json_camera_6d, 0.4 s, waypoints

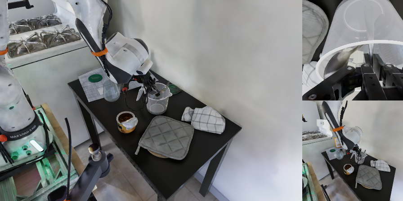R 30 -37 929, 54 60 60, -11 -65 75, 6. Camera 691, -1 -75 -66
{"arm": {"position": [0.030, -0.037, 0.929], "rotation": [-0.836, 0.467, 0.286, -0.107, -0.652, 0.751], "gripper": 0.006}}

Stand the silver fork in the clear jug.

{"arm": {"position": [0.030, -0.037, 0.931], "rotation": [-0.841, 0.461, 0.285, -0.109, -0.659, 0.744], "gripper": 0.000}}
